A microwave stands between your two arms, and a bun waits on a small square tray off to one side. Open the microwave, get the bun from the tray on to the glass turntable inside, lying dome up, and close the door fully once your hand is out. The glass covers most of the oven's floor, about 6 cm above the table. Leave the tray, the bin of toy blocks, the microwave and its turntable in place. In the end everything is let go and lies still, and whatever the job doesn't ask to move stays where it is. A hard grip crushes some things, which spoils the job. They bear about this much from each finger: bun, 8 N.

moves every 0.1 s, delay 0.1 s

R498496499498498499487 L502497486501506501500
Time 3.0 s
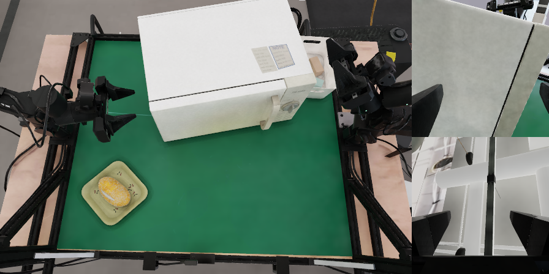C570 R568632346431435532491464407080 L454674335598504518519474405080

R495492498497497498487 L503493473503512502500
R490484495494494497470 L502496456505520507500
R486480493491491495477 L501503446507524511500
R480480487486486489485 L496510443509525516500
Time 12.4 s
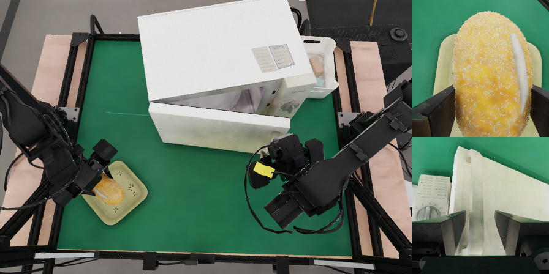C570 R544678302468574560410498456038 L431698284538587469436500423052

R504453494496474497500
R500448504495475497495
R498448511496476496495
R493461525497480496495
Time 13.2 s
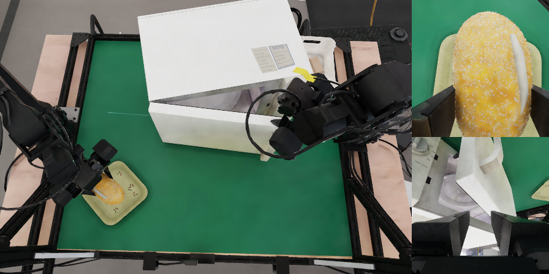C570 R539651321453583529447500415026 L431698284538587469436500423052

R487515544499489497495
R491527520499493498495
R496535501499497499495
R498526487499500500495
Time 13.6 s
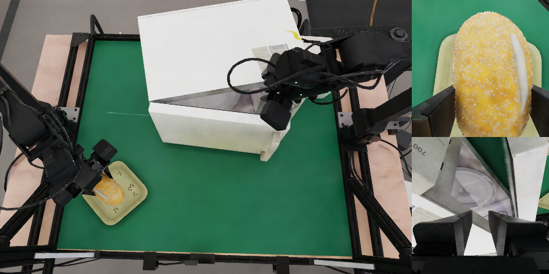C570 R536661331453585523456500410019 L431698284538587469436500423052

R498511484500500500495
R496501478500498501495
R494501476500496500495
R493501471500493500495 L503489503500499500500
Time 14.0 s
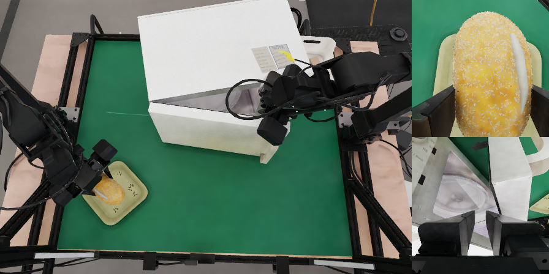C570 R534664323452585522459500409012 L431698284538587469436500423052

R491500469500492500500 L505479504500497500500
R487499464500491501500 L509466507500496500500
R484499461500491501500 L510460509500495500500
R478499457500490502500 L512454510499494500500
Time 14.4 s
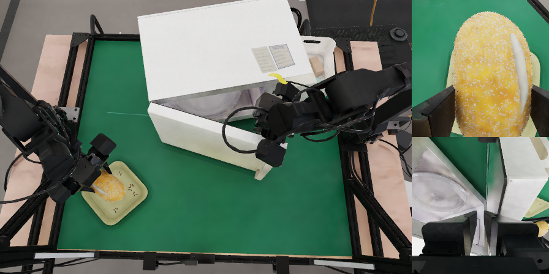C570 R530664312449584517468500405009 L434688286539587471440500420052

R473499454500489503500 L512452510499494500500
R467498455500489505500 L513452510500494500500
R463498457501489506500 L515453511500493500500
R463498464501490507500 L520455511500493500500
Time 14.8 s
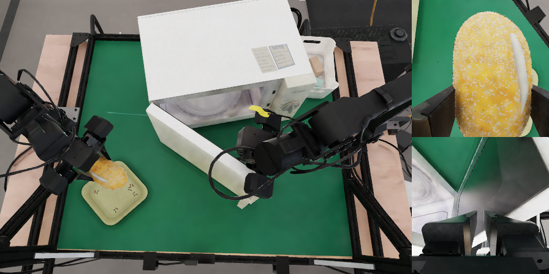C570 R517664292442581508484499401008 L440667290542587474448500415052

R464497469501491508500 L525457511500493499500
R467498476500493508500 L532464510500492500500
R471497481500494508500 L538469510500492500500
R476498487500495507500 L544478509500492500500
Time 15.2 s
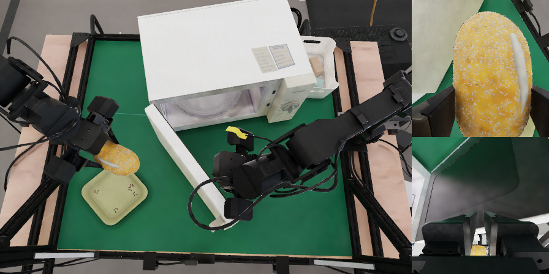C570 R503663282433574503495499400008 L453652294545587479458500409052

R480498489500495506500 L547484508500492499500
R501495500500499507514 L549493506500492500500
R520490511500503507515 L550497505500493500500
R533480520501507512534 L550500505500493500500
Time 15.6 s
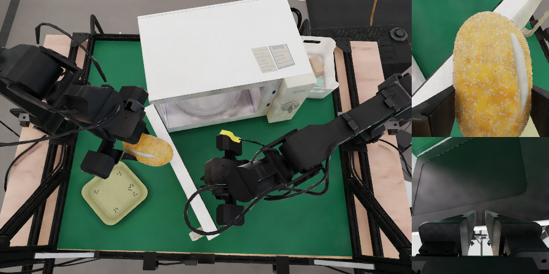C570 R502662282426568502498500400021 L473648296547587485468500405052

R537471525501509516526 L550500504500493499500
R533462524502510520537 L543500504500494499500
R526457522502511521524 L538501505500495500500
R517465516501509517523 L528500503500496500500
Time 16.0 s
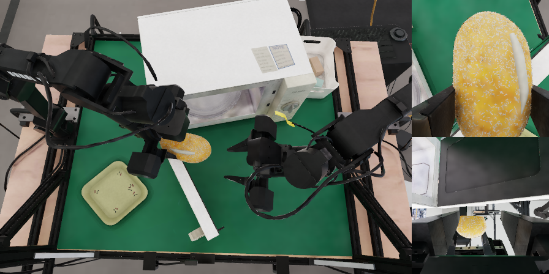C570 R514649290414550512486500401061 L489648297549587488475501403052

R512475512501506512512 L520501502
R506489505501503506506 L509500500
R502496502 L503500500
hold
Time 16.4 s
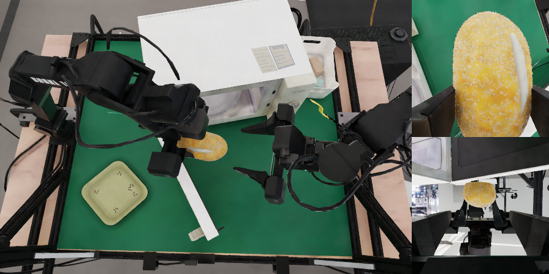C570 R518640293409536519479499402078 L496649298549587490478501402052

hold
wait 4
R491503502
R483507503
R478509505
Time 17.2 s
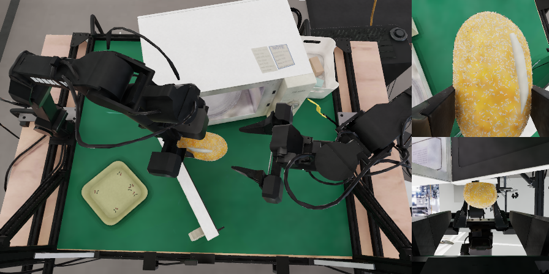C570 R514641294409536520478498402078 L496649298549587490478501402052

R477511504
R478509504
R479507504
R482505504500500500495
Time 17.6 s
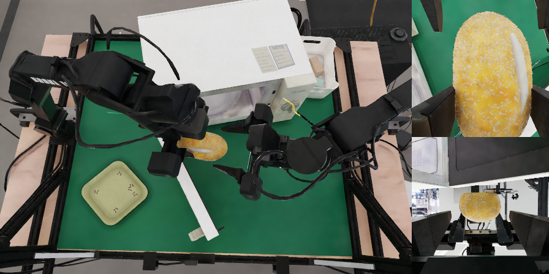C570 R506646296409536520479499402078 L496649298549587490478501402052

R485505503500500500495
R492502502500500501495
R497501500500500500495
R499500500500500500495
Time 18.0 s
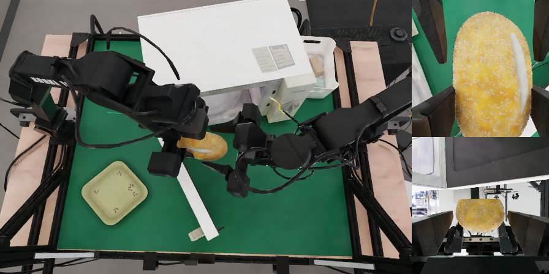C570 R502647297409536520478498402072 L496649298549587490478501402052

R500499500500500500495
R500500501501500500495
R500500501500500500495
R500500500500500500495
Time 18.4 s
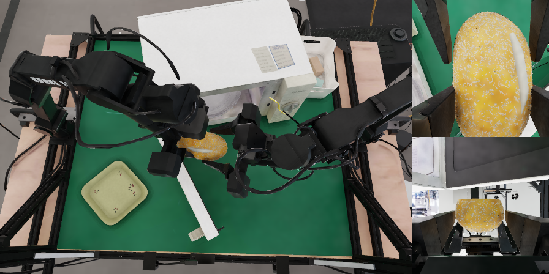C570 R502647297409536519479499402066 L496649298549587490478501402052

R500500500500500500495
R500500500501500500495
R500500500500500500495
R500500500500500500495
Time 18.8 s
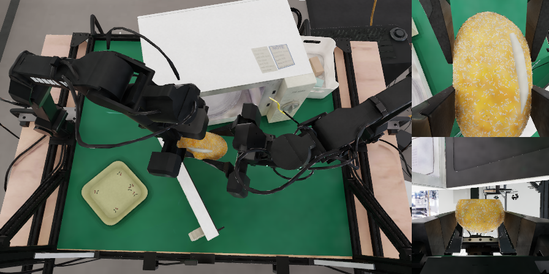C570 R502647297409536520479499402058 L496649298549587490478501402052

hold
hold
hold
hold
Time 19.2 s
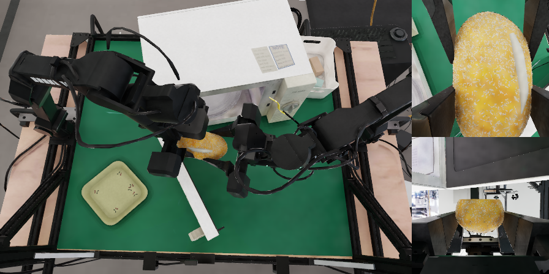C570 R502647297409536520479499402056 L496649298549587490478501402052

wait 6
R500500500500500500495
R500500500500500500495
hold
hold
hold
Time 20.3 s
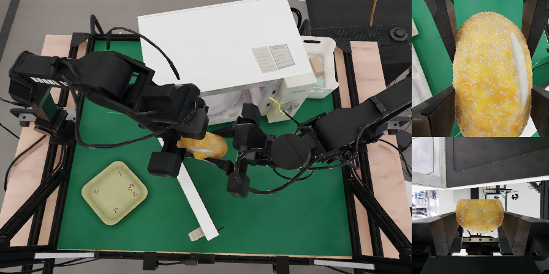C570 R502647297409536520479499402053 L496649298549587490478501402052

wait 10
L500499500500499500527
L500500500499499500527
L501499500500500500517
hold
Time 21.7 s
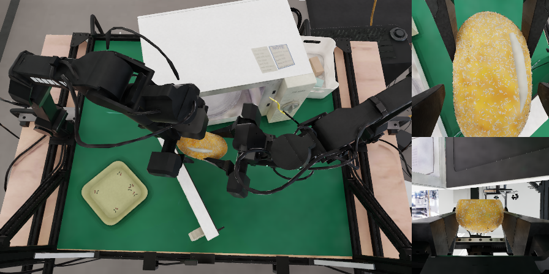C570 R502647297409536520479499402053 L496649298549587490479501402079

hold
hold
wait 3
L488494503
L477488505
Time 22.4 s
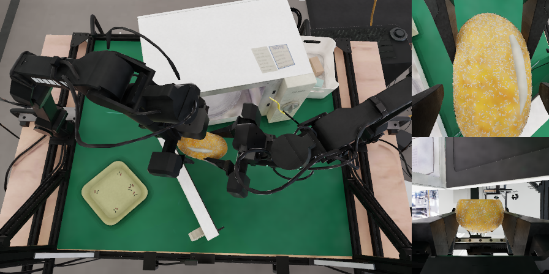C570 R502647297409536520479499402053 L495648298548587490478501402079

R512502498500502500500 L470489500500492496500
R524504496500504500500 L468492495501484492500
R535511499499510500500 L476500489501476488500
R540518504499514499500 L483505486502473485500
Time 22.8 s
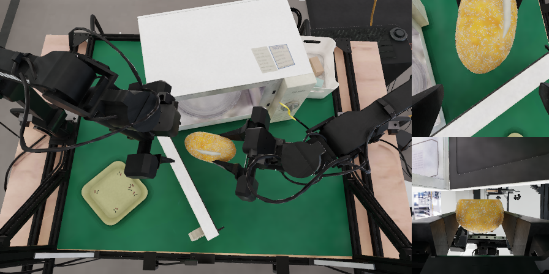C570 R508648296410536523475500403053 L484644297556583498493503400079

R538528512499519499500 L487509483502472485500
R534535517500522500500 L487509484502471485500
R523543518500523500500 L488508485502473486500
R514547517500522500500 L489509486502474486500
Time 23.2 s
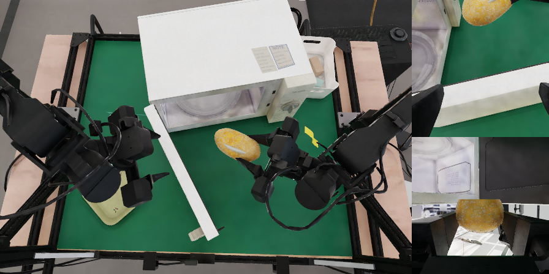C570 R523659300419536546450499413053 L478647291568569525532504405079

R501549515499520500500 L491506489502480489500
R493549513500519500500 L493505492501485492500
R487546514500517500500 L497502497501493496500
R485543515500516500500
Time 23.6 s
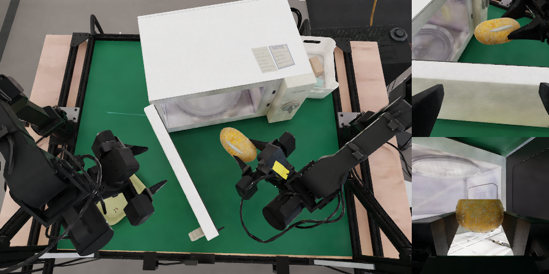C570 R523679306435536566428499430053 L475650287567559544555500416079

R483535520500514501500
R482528524501512501500
R485518521501508501500
R488511516500505501500
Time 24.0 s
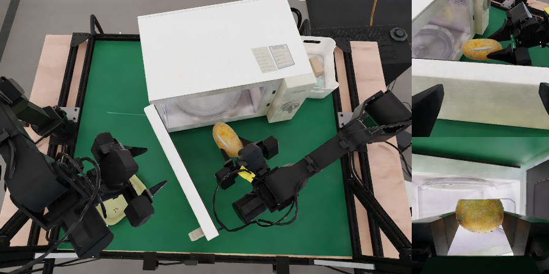C570 R516694316449535578416499446053 L475650287568558545555500417079

R493504508
R497501503
hold
hold
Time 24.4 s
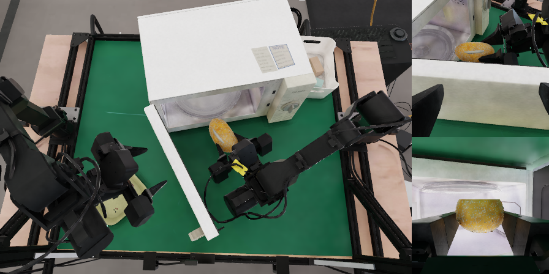C570 R514695317450535579415499447053 L475650287568558545555500417079

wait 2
R494501512
R488502524
R483502534
R482502535
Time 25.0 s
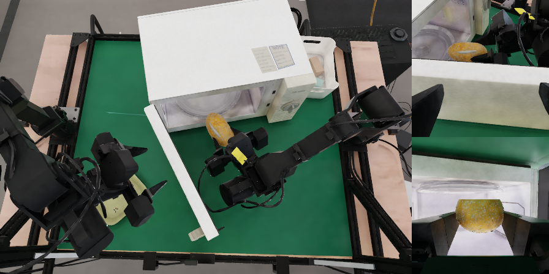C570 R511695324450535579415498447053 L475650287568558545555500417079

R482503536501500500500
R482503534
R484503532
R486504530
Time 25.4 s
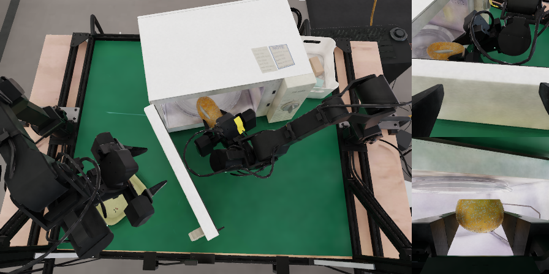C570 R503697339450535580415499447053 L475650287568558545555500417079

R487505528
R487504527
R489505523
R490505520
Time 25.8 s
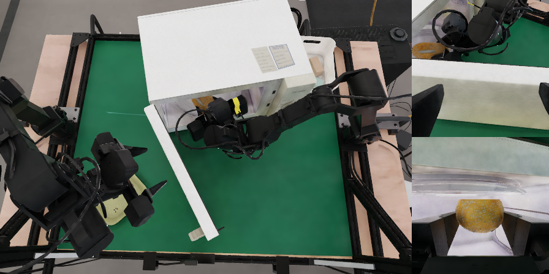C570 R499699349451535580415499448053 L475650287568558545555500417079

R493506513
R495507508
R497504503
hold
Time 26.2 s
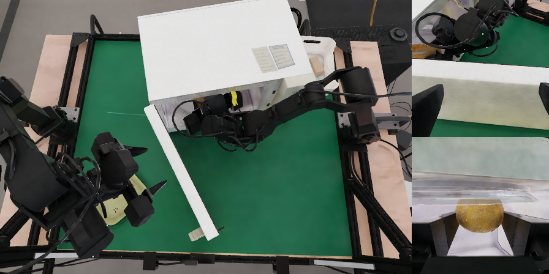C570 R497701354451535579415499448053 L475650287568558545555500417079

R500499500501500501523
R500500500501500500523
R500500499500500500514
hold
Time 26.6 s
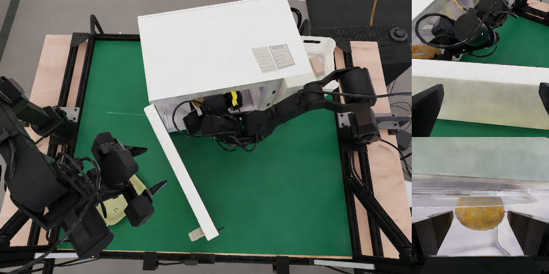C570 R497701354450534580415499448074 L475650287568558545555500417079

hold
hold
R506499491
R512498482
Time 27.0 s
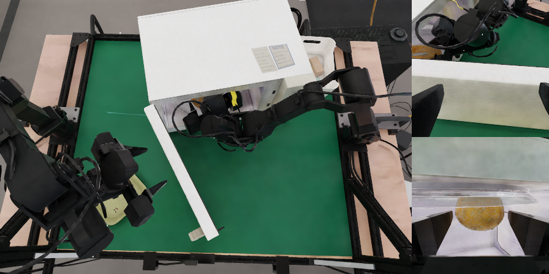C570 R497701354450535580415499448074 L475650287568558545555500417079

R519497471
R523497465
R526494461500498499500
R527491460499496499500
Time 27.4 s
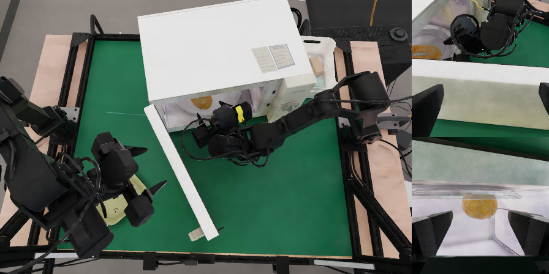C570 R505699340450535579415499447074 L475650287568558545555500417079

R529489458499494499500
R530487457499492500500
R532485459499489500500
R534483461499486499500
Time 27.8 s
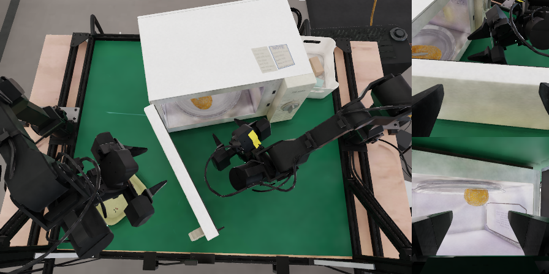C570 R515695324442536574421499439074 L475650287568558545555500417079

R538481465500481499500
R541480468500477499500
R543479473500473498500
R544477476499470498500
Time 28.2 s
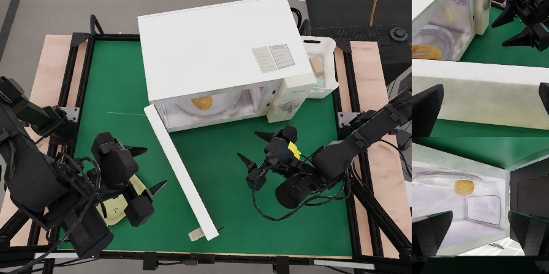C570 R531686311425537555441500419074 L475650287568558545555500417079

R545477478499469499500
R546477478500469499500
R544478479500471498500
R542479481500472498500
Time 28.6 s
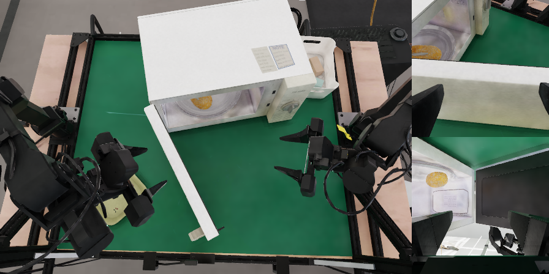C570 R551676300409540514485500401074 L475650287568558545555500417079

R531484486499479499505
R521490490500486499505
R509494496500494500500
R503498499
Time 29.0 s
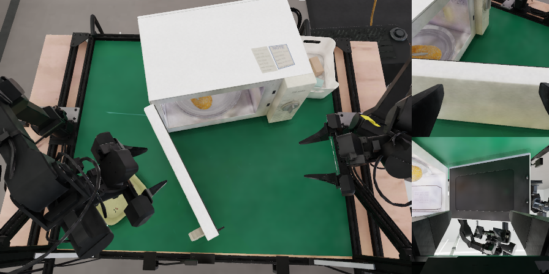C570 R560671296409541494507500400078 L475650287568558545555500417079

hold
hold
hold
hold
L502507499499501501479
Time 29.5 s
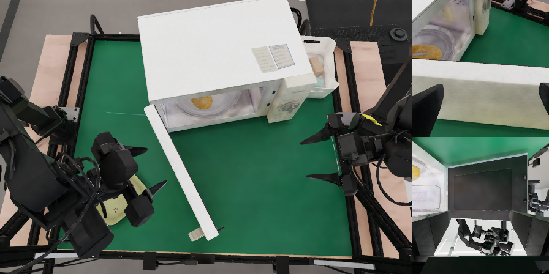C570 R560671296409541494507500400078 L475650287568558545555500417079

L503515499499503502479
L505521498499504503462
L505522497498504503473
L505522499498504503460
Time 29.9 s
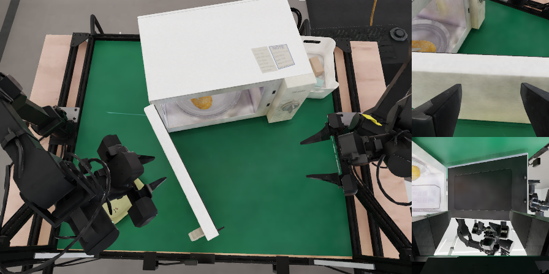C570 R560671296409541494507500400078 L476656286568561542552500415042

L506521499498504502474
L509516502499503501477
L512510505500502501491
L516503507499502503500
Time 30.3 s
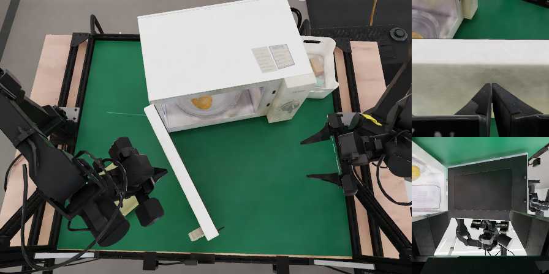C570 R560671296409541494507500400078 L480664287568564537548500412000

L518501507498504505500
L522500509496507508500
L525500511495508510500
L529499516494510512500
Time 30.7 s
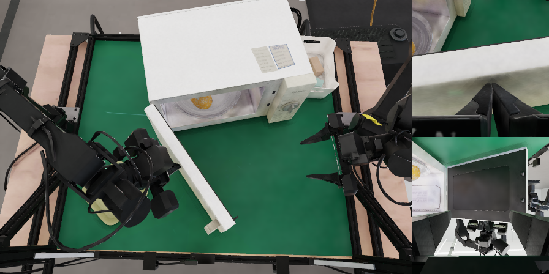C570 R560671296409541494507500400078 L487664290564571530542500409000

L532499521494511514500
L533499527496512512500
L533500531498512508500
L530500534500511504500
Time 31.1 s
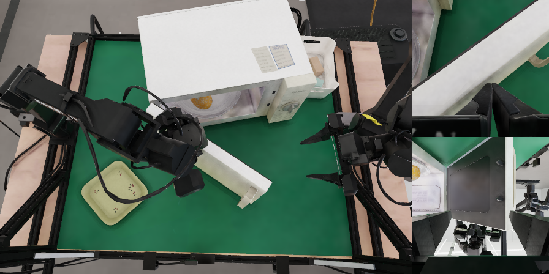C570 R560671296409541494507500400078 L499664299554583516528500404000

L528499536501510501500
L523499537501506500500
L520499537500503500500
L515499532
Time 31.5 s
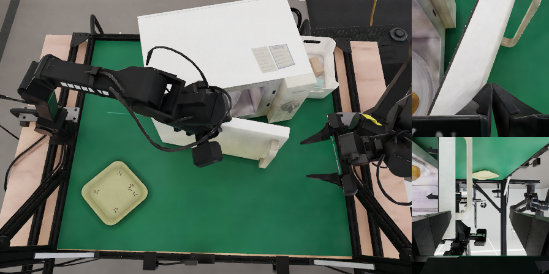C570 R560671296409541494507500400078 L510664313554584510517500402000

L511500528
L507500522
L505500518
L504500514
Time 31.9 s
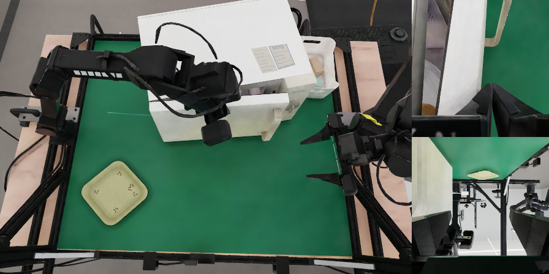C570 R560671296409541494507500400078 L515664325554584509517500401000

L503501511
L501501506
hold
hold
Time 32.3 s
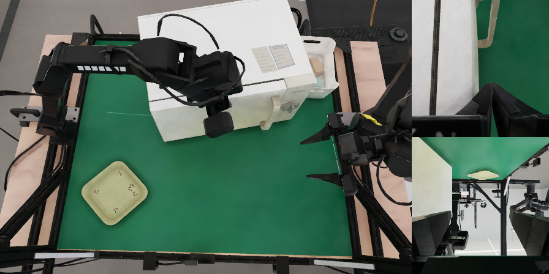C570 R560671296409541494507500400078 L516664328553584509517499402000

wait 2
L500499501
L499500503
L499500505
L499501503
L499500504
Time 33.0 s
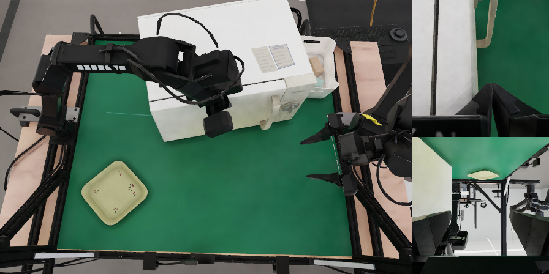C570 R560671296409541494507500400078 L516664328554584508516499401000

L499501507
L499500508
L500500500500500500500
L500500500
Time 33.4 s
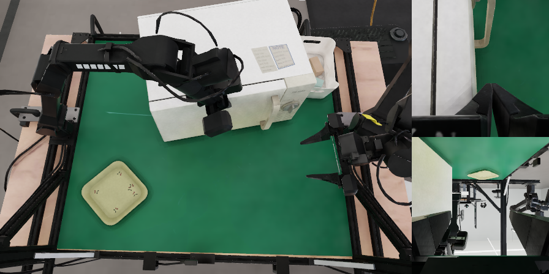C570 R560671296409541494507500400078 L515663328554584506515498401000

L500500503
L500501502
L500501503
L500501503
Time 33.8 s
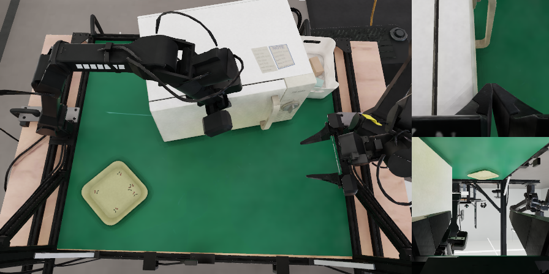C570 R560671296409541494507500400078 L515663328554584507515498401000

L502495492
L504488480
L498482470500501499514
L492479465499502497510
L479483470500504496527
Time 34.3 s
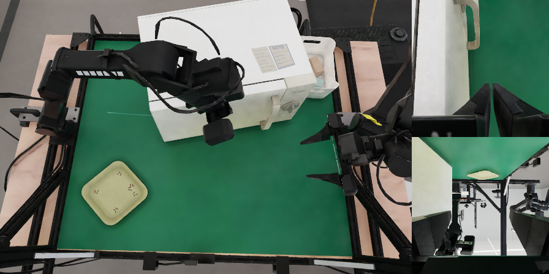C570 R560671296409541494507500400078 L515658318555583507514499401011

L469485474501505495519
L464487476501506494533
L463487478501506494523
L463487478501506494533
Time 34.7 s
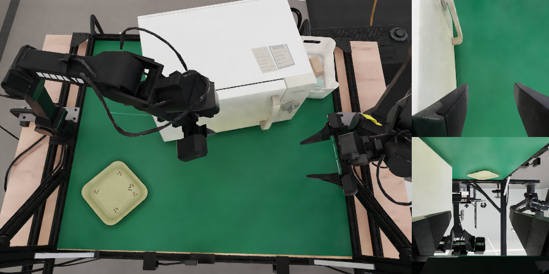C570 R560671296409541494507500400078 L501652309561579503506499400049

L464487478501506494521
L473490484501504496520
L481493489500503497510
L491497495500501499506
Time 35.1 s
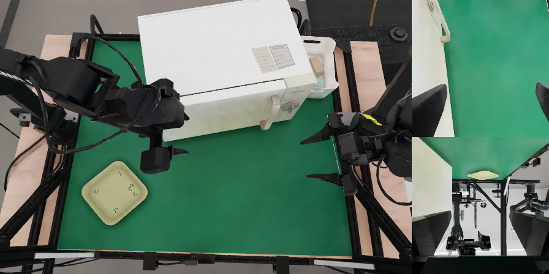C570 R560671296409541494507500400078 L489648302566575500500501400078

L497499498
hold
hold
hold
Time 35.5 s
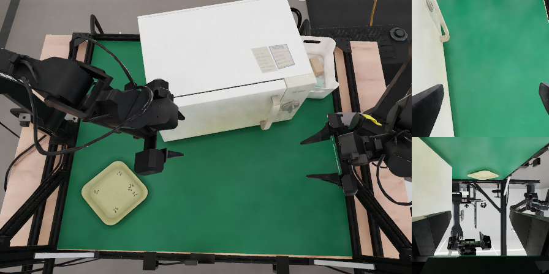C570 R560671296409541494507500400078 L489647302566575500500501400079

hold
hold
hold
hold
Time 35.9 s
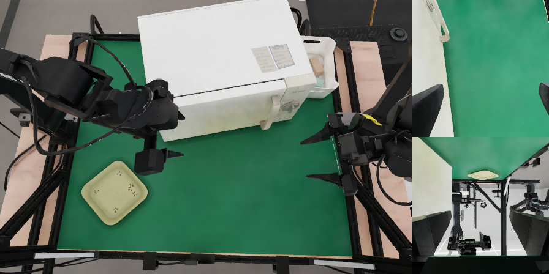C570 R560671296409541494507500400078 L489647302566575500500501400079

hold
hold
hold
hold
